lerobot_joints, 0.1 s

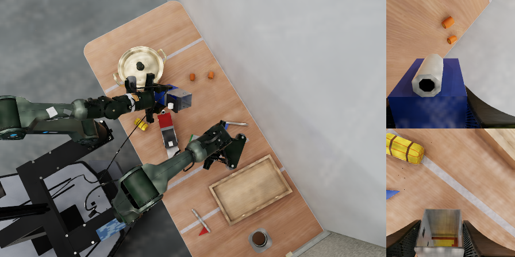R joints 5 106 -74 0 63 56, 346 -112 81, 2 2 -100, -77 -64 -3, 42. L joints -13 62 -19 -51 -9 -86, 292 115 142, 84 -5 -55, 45 64 63, 48. Camera 213 -201 1102, 10 18 -98, 87 -49 0
{"right_j1.pos": 5.2, "right_j2.pos": 105.6, "right_j3.pos": -73.7, "right_j4.pos": 0.4, "right_j5.pos": 63.4, "right_j6.pos": 56.1, "right_grip.pos": 42, "left_j1.pos": -13.4, "left_j2.pos": 62.5, "left_j3.pos": -19.0, "left_j4.pos": -51.4, "left_j5.pos": -8.6, "left_j6.pos": -86.1, "left_grip.pos": 48}

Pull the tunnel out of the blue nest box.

{"right_j1.pos": 4.3, "right_j2.pos": 109.0, "right_j3.pos": -71.8, "right_j4.pos": -0.7, "right_j5.pos": 59.3, "right_j6.pos": 55.3, "right_grip.pos": 37, "left_j1.pos": -13.4, "left_j2.pos": 62.5, "left_j3.pos": -19.0, "left_j4.pos": -51.4, "left_j5.pos": -8.6, "left_j6.pos": -86.1, "left_grip.pos": 3}
